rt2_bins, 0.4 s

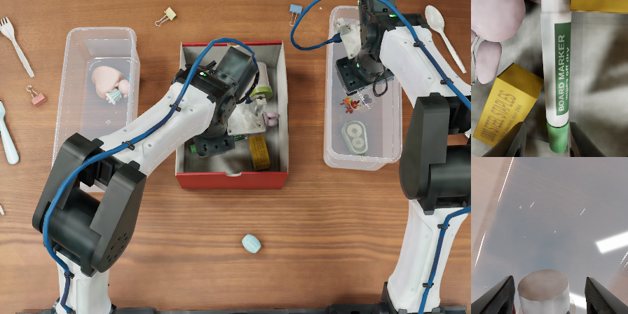R 462 -240 34, 16 -2 -99, 33 -94 7, 48. L 345 54 47, 13 5 -99, -96 -23 -14, 29. Camera 26 10 906, 31 0 -95, -1 -100 0

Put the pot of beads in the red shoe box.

0 128 128 128 128 129 128 255 135 124 150 121 119 130 175
